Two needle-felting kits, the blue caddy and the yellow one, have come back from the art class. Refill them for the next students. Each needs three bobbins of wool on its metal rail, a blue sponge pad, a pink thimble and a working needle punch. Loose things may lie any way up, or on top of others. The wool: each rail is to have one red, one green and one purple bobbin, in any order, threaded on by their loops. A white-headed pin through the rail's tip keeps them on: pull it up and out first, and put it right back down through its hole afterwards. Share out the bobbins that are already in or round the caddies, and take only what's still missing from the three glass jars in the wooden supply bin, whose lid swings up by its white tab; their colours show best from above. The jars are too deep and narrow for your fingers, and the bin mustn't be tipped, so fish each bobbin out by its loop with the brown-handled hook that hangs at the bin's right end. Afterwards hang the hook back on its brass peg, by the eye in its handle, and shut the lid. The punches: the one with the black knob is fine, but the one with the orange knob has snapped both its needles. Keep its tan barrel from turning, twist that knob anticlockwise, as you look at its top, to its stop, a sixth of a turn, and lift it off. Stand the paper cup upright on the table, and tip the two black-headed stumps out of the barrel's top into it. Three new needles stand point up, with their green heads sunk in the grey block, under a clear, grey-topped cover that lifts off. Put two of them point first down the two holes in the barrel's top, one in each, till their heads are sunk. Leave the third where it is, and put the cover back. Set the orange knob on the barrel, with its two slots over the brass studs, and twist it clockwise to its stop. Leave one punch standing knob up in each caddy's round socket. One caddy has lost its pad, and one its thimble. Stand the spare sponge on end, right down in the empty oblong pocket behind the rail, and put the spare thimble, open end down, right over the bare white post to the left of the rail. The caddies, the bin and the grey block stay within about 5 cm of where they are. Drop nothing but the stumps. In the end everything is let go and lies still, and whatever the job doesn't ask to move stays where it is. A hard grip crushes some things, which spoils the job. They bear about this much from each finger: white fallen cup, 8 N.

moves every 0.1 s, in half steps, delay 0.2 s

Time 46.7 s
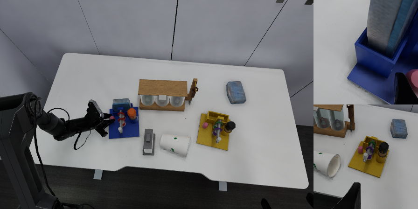C565 R574625249495558582599495510100 L448704327564564543558498419021

L500514500
L500508500
L500506498
L500506498
L498506498
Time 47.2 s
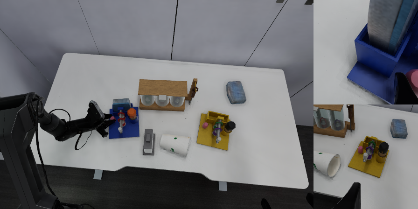C565 R574625249495558582599495510100 L448706328564563544558498418021

L498506498
L498506498
L498506498
L498506498
L498506498
L498506498
R512484523500506498500 L498504498498500500515
R524468546502510496500 L498504498498500500515
R532452565504514496500 L500504498498500502510
R529454554506514495500
R529456558508512495500
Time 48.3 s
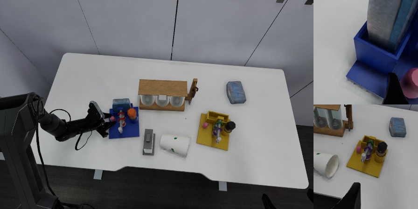C565 R575624253497559580600495508100 L448707327564563544558498419035

R532458563505512493500
R537454575505514491500
R528460560505510493500
R528464564507508493500 L495482494
R530468570505508491500 L489468491
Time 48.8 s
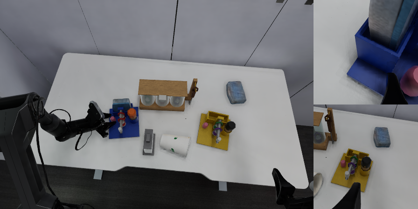C565 R581617265506558581600492499100 L448707327563564544558498419036

R537468581505510489500 L483458487
R530472564505508491500 L485466487
R530476566507506491500 L483468486
R531480574507506493500 L482464484
R536480585507506491500 L480458482
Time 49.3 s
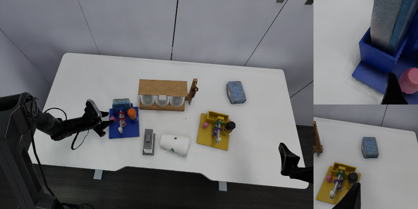C565 R586613277512558581599487494100 L446702327563564544558499418036

R526480568505504491500 L485468485
R526486568505504491500 L491482489
R527492574505504491500 L495492492
R530498586505502491500 L497496494
R522494566507500493500 L497496494
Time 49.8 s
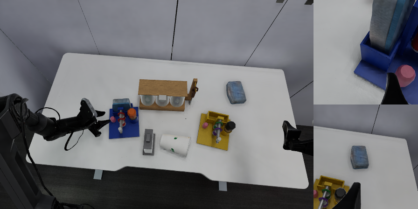C565 R592612291518557581598482490100 L444696325563564544557499418036

R522498566507500493500 L497496494
R525506572505500493500 L497496494
R528508584505500491500 L498496496
R522506566505500493500 L498496496
R522510564506498495500 L496496496
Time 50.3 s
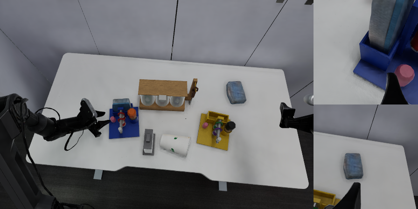C565 R596616305520556580597479490100 L444696325563564544558499418036

R522516568506498495500 L496496496
R523526578506496495500 L498496496
R518516561506498495500 L498498496
R517522559506496495500
R518528563506496497500
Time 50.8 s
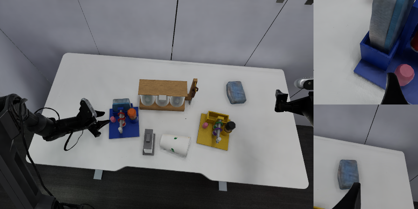C565 R600622319520556581597476492100 L444696325563564544558499418036

R519538573506494497500
R515526555506496497500
R513530553506494497500
R513538555506494499500
R514550563506492499500
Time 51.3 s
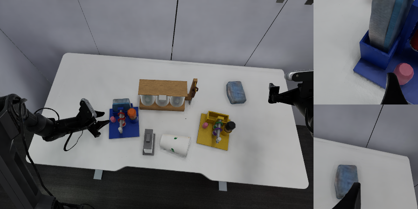C565 R602631330519555581597475495100 L443696325563564544558499418036

R512536547506494499500
R510538543506494501500
R508544545506494501500
R509556551506492503500
R508542539506494501500
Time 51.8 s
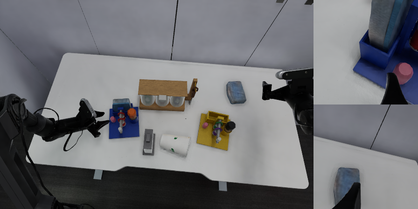C565 R604642339515555582597476499100 L443696325563564544558499418036

R505544536506494501500
R503552536506494503500
R503564538507492505500
R505546530504494504500
R502548526504492504500
